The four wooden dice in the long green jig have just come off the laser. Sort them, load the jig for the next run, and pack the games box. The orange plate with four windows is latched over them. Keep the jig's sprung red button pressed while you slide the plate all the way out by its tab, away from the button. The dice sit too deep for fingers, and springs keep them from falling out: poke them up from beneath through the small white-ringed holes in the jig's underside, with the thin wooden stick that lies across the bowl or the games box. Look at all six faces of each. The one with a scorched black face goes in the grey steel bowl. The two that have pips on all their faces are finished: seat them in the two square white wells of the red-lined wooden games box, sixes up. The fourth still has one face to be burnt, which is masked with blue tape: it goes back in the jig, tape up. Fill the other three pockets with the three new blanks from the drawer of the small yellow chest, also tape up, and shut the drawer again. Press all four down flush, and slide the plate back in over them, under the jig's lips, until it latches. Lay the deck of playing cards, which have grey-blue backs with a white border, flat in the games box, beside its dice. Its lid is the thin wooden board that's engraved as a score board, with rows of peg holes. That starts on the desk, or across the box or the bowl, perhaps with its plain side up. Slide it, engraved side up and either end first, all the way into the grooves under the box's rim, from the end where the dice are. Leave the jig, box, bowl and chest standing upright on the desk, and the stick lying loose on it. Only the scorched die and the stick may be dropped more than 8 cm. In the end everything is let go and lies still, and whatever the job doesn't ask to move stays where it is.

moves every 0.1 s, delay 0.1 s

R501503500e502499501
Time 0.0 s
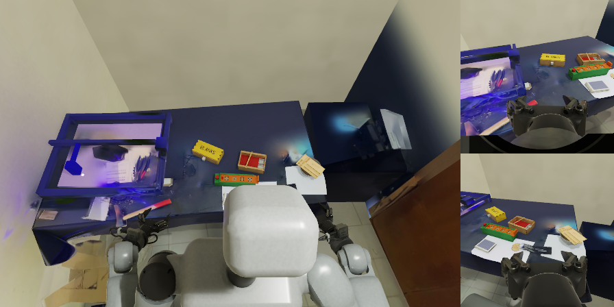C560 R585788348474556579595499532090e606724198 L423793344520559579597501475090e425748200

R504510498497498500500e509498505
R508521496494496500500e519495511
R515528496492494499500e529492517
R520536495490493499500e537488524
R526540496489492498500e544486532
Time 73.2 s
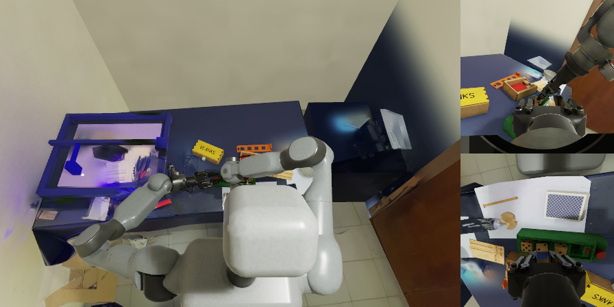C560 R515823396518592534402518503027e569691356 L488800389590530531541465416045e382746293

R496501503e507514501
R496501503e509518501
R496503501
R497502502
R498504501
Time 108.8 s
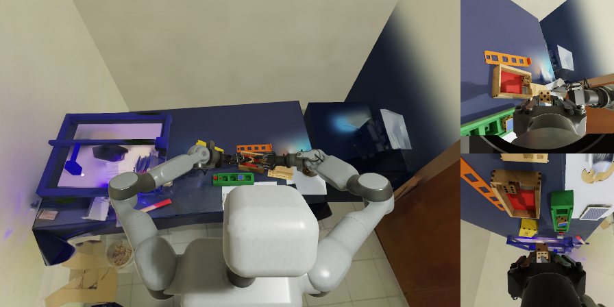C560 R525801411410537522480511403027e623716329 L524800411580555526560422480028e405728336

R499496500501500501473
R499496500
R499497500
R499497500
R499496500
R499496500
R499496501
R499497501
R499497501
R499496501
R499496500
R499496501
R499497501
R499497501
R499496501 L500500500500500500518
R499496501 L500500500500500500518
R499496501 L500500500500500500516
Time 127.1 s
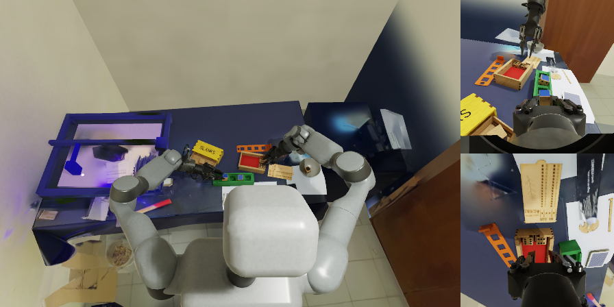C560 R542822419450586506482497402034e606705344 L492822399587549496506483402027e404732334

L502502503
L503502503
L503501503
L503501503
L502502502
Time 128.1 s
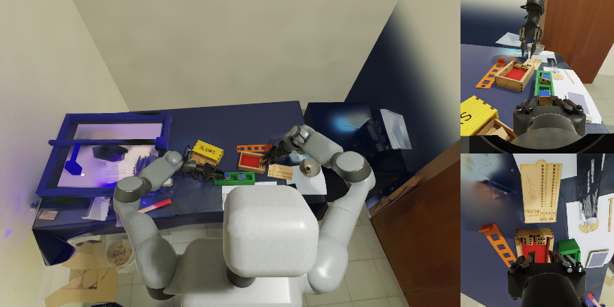C560 R542822419450586506482497402034e606705344 L494824400589545498504488401027e406735334

L495506496505499495490
L495506495505500495490
L496505497502500497490
L496504498
L497503499
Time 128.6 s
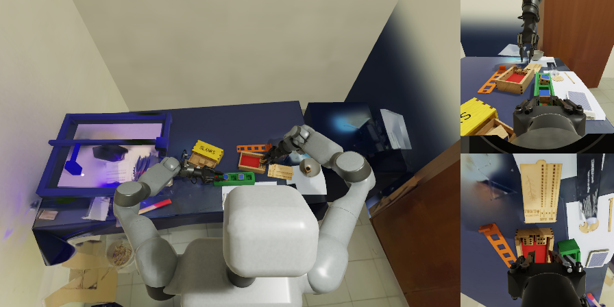C560 R542822419450586506482497402034e606705344 L493825399593538502504495400027e405739332

L498503499
L498503499
L497503499
L497503499
L498502499
L498502499
L498502499
L498502499
L498502499
L498502499
L498502499
L498502499
L498502499
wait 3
L500500500500500501514
L500500500500500501509
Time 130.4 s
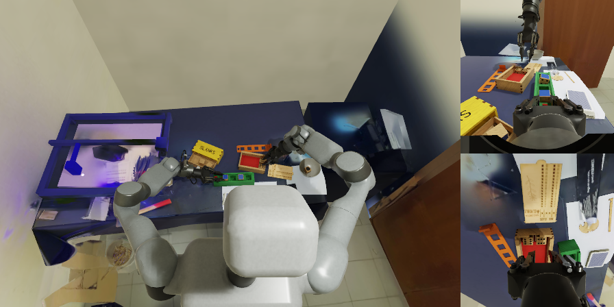C560 R542822419450586506482497402034e606705344 L493826399592538502504495400028e405739332

L500500500501500500508
hold
hold
hold
L500490501
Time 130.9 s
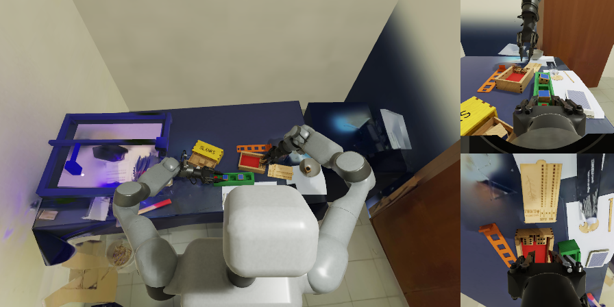C560 R542822419450586506482497402034e606705344 L493826399592538502504496400034e404738332

L500479501
L497470506503505506505
L498466511506509512500
L495473519510513518500
L490487521512516523500e513470519
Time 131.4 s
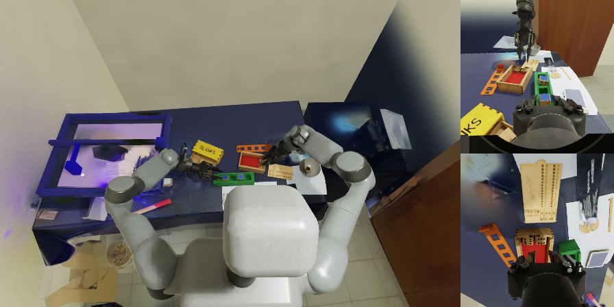C560 R542822419450586506482497402034e606705344 L488819400585552497497499400038e402729334

L489494522513517525500e520473521
L490492524513517525500
L488493524512517526500
L489494523512517526500
L488495522512518525500
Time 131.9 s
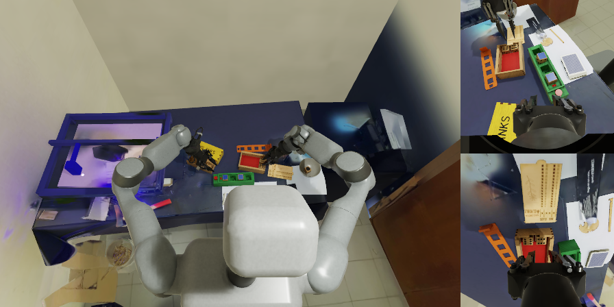C560 R542822419450586506482497402034e606705344 L479819410548587489465508407039e412714344

L488496521512518525500e531483515
L489499521512516525500e531489512
L492502518510515523500
L499510510506510513500
L502517505503505505500
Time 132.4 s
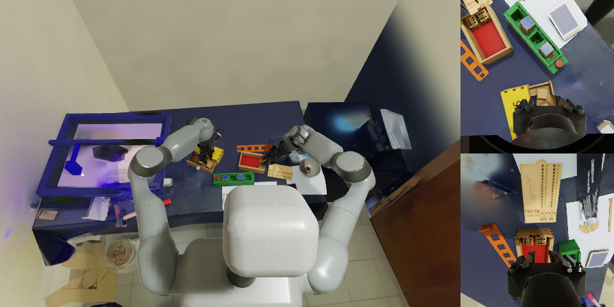C560 R542822419450586506482497402034e606705344 L470820419503600498438501421039e426707351

L499513502
L505504500
L507497502
L506496501
L507497501
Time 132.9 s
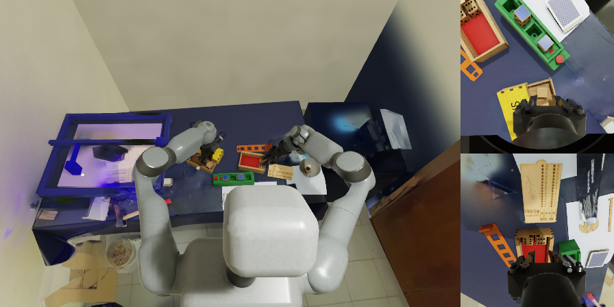C560 R542822419450586506482497402034e606706344 L469825420499600500437499423039e429710352

L507497501
L506497501
L507497500
L507497501
L506497501
L506497501
L506497500
L507497500
R496493492495504509511 L508506501
R492487483489508518511 L510515501500499499500
R494485478486511523509 L509519499
R493484476484512525500 L507517500
R492483474483513527500 L505508501500500499462
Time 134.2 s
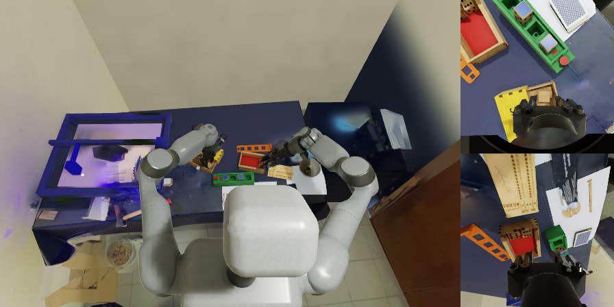C560 R538816412430571499476475406044e611711340 L470831420499600500437499422039e432713353

R492483475483513527500 L505501501500500499462e499507499
R492484473483513527500 L506497501500501499472e497505499
R492484473483513527500 L507498500500500498473
R491484471482512527500 L507487501500500498473
R490484470482512527500e512522478 L506476501
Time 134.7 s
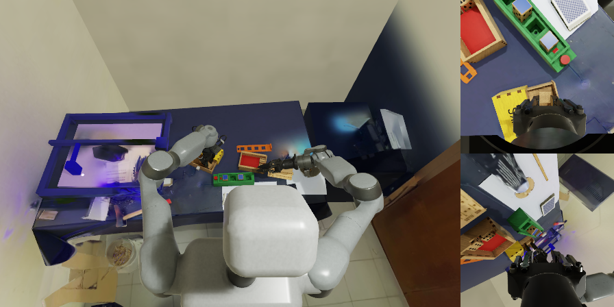C560 R532804400405530502479436427044e619724331 L470833420499600499437499422027e431715352

R489484470482512527500 L509460501501500497490
R489485469482511527500 L511452500500501496490
R483485473483511526500 L523456488497500483490
R476484477485510524500 L534464478495498470490e449503481
R473488487491506514500 L532471472493496466490e444517475
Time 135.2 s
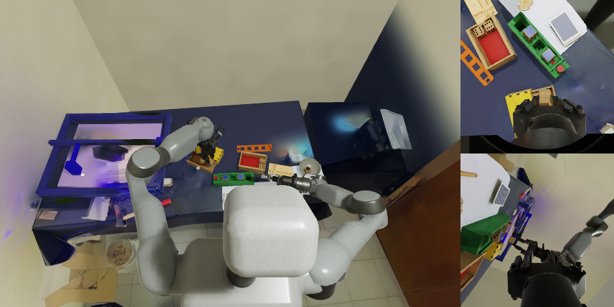C560 R526794388403487520502411454044e624734321 L474816417514599497439506421027e421709349

R474493496496502506500 L538472470493497465490
R485493503 L540472470493498465490
R493497501 L536472471493497465490
L534472471493497465490
L533472471493497466490
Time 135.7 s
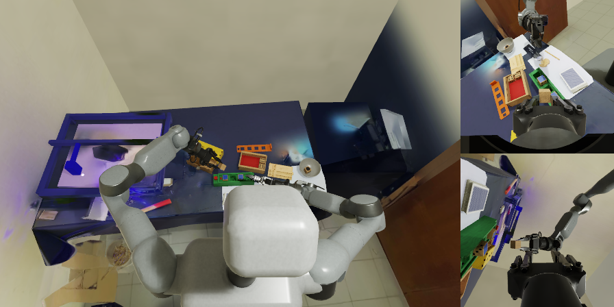C560 R518791385405480524509409459044e623738320 L490803403569572490457530415027e400719336

Re501504495 L533472472493497466490e486539475
Re502505494 L533472472493497466490e492544474
L529475475494497469490
L525476479495497473490
L515484489497498485490
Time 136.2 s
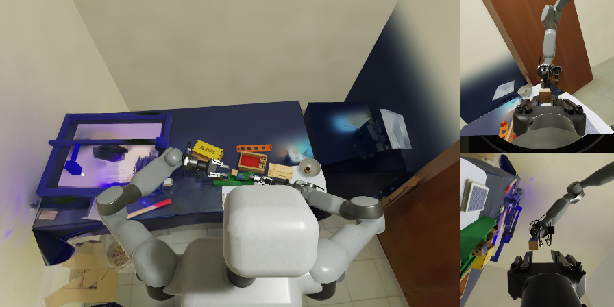C560 R518791385405479524509409459044e624739318 L505792389597522491482539410027e395736324

L507492497499499495490e502512494
L504490503e502507497
L504492502
L503493502
L503493502
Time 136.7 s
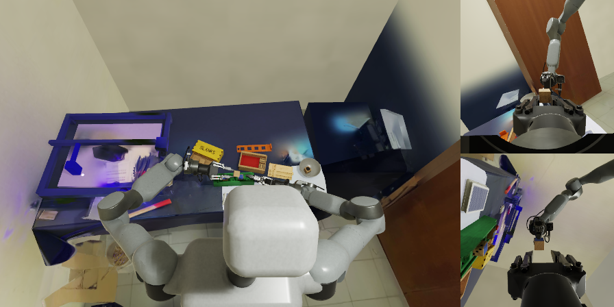C560 R518791386405480524509409459044e624739318 L507790387599514492487539409028e395741321

L503493502
L503493502
L503493502
L503494501
L502496500
L502497501
L501498501
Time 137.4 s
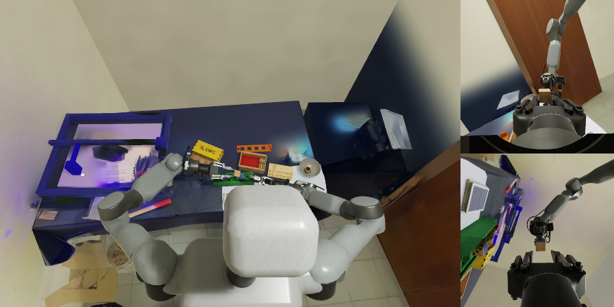C560 R518791386405480524509409459044e624739319 L508789387599513492487539409028e395740321

L501498501
L500498502
L500498501
L501498501
L501498501
L500498501
L500498501
L500498501
R502498499506497497500 L502498499510502503490
R505496499513495493500 L503498496519504506490
R509492502520493491500 L505495493526505508490
R510491501524491490500 L506495491529506509490e489503486
R511491502526491488500 L507493489530507509490e490507483
R510490502527490488500 L509493490530506508490
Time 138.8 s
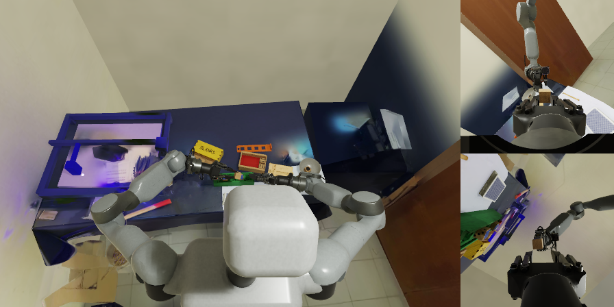C560 R522789384401488508504425434044e623735322 L509790385594533493471568432028e391739318

R511489502527490488500 L508494489531506508490
R511490503527490488500 L508494487530507509490
R509489501527490488500 L507495488526506508490
R508489501527490488500 L507494490522505506490
R502490500525491489500 L504497492511503503490
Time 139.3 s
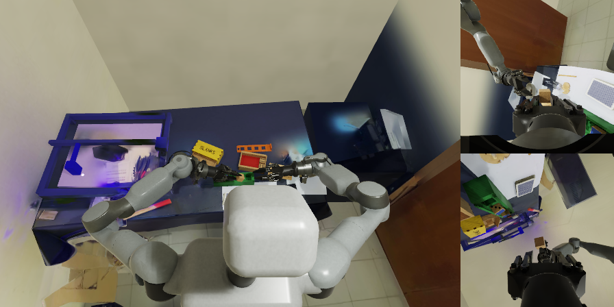C560 R527787384401509488508464407044e624725326 L511789382586551506452585477028e387739312

R496491499524491490500 L503497495
R488495497514494494500
R482498497506497498500
R487502495
R493500496
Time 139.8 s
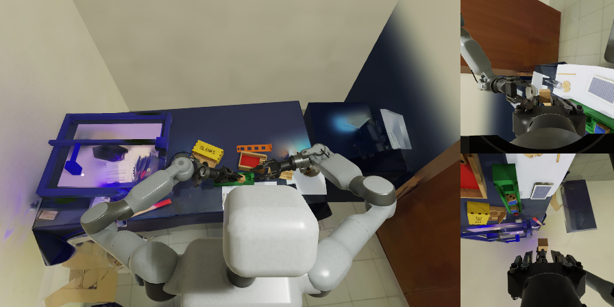C560 R523785383404524483515489402044e626718326 L512789380585552507450585483028e386739311

hold
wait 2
R503497499495506497500 L503500501510503503490
R507494500489513494500 L506501503520506506490
R515490498485519491500 L511498500526508508490
R518487497482522489500 L513498500528509509490
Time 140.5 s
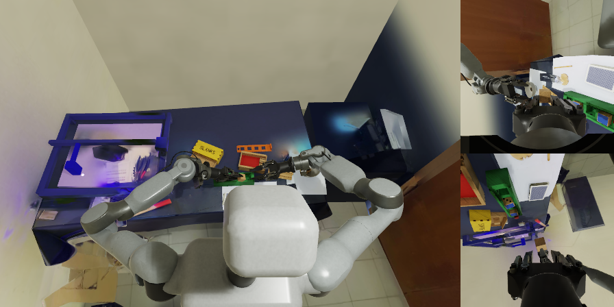C560 R523785383405530492501478402044e630714321 L513789383582556514443582501028e386739311

R519483495481524489500 L515497498529510509490
R518482496481524489500 L515499498529510510490
R517482496481524489500 L515499497530511510490
R515482497482524489500 L515499497530511510490
R510486499483523490500 L514499498529510510490
